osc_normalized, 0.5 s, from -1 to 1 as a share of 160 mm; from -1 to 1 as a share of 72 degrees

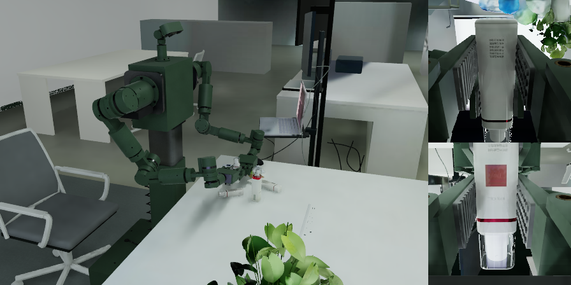R 361 -8 138, 0 98 -21, -100 0 0, 26. L 361 -6 98, -1 -100 -3, 100 -1 0, 27. Camera 852 -1681 903, -32 88 -34, 94 34 0

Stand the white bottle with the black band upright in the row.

[0.000, 0.000, 0.000, 0.000, 0.001, -0.002, 0.52, -0.001, 0.004, 0.001, 0.001, -0.002, 0.002, -0.30]
